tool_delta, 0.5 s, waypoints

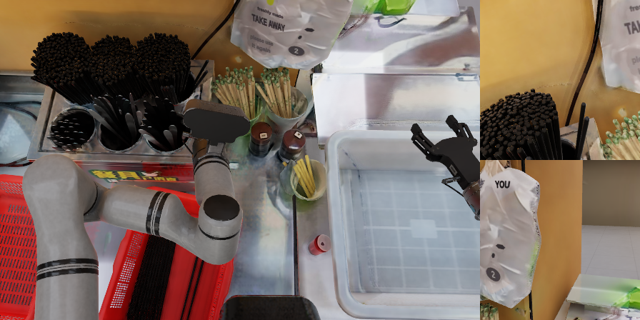R 374 637 303, -22 29 93, 97 -1 24, 66. L -75 661 357, -15 54 83, 92 37 -7, 25. Camera 975, 0 94 35, 100 0 0

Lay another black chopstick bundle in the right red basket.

L527504567523519484501
